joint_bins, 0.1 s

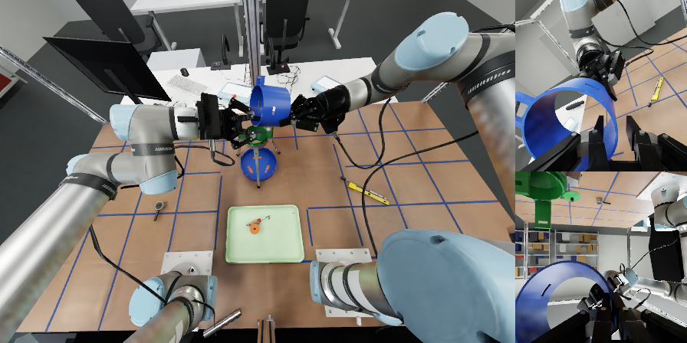R joints 79 -78 74 -22 -26 23, 484 -80 487, -22 96 -17, -97 -23 0, 6. L joints -92 -84 -109 -41 25 -274, 477 -19 483, 22 -91 -34, -84 0 -54, 30. Camera 182 -19 813, 41 4 -91, -2 -100 -5

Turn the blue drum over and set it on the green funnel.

128 128 128 128 128 128 0 128 128 128 128 128 128 0
